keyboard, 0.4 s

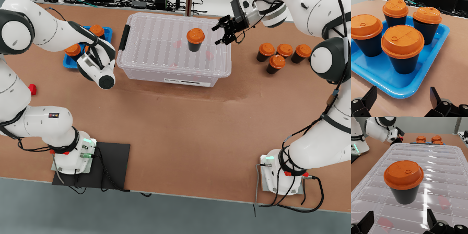R 204 789 760, -81 58 -8, -10 0 100, 89. L -433 975 719, -37 59 71, 89 0 46, 89. Camera 1038, 1 93 37, 100 -1 0

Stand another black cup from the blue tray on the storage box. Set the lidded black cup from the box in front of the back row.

L> a1 f1
